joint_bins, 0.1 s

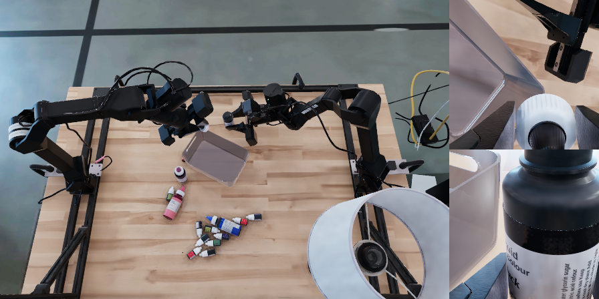R joints -37 119 50 45 -37 -15, 207 -16 66, -4 95 -30, 100 4 1, 35. L joints 17 89 77 -39 1 -93, 116 62 212, 17 -59 -79, 27 -74 62, 27. Camera -320 -24 1027, 40 2 -91, 0 -100 -2

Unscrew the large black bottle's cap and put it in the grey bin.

128 132 126 137 129 130 0 128 128 128 128 128 128 0
